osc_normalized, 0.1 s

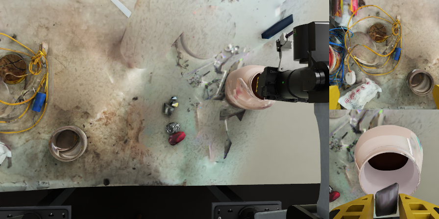R 369 -295 195, 6 1 -100, -11 -99 -1, 21. L 282 347 308, 48 -2 -88, -3 -100 1, 93. Camera 299 6 860, 2 -8 -100, 0 -100 8

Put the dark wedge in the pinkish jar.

[-0.005, -0.005, -0.011, 0.002, 0.005, -0.007, 1.00, 0.000, 0.000, 0.000, 0.000, 0.000, 0.000, -1.00]
